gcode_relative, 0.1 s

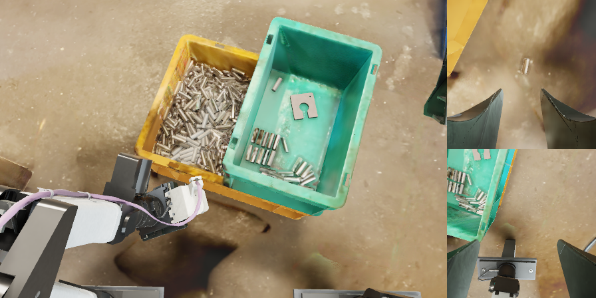R 275 -273 511, 46 2 -89, 2 -100 -1, 87. L 179 141 109, 11 -45 -88, -96 -28 2, 42. Camera 104 8 907, 27 1 -96, 2 -100 -1

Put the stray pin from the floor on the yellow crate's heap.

T2 G91 G1 X-2.7 Y1.1 Z-10.4 A0.2 B-0.1 C-1.0 S41.9
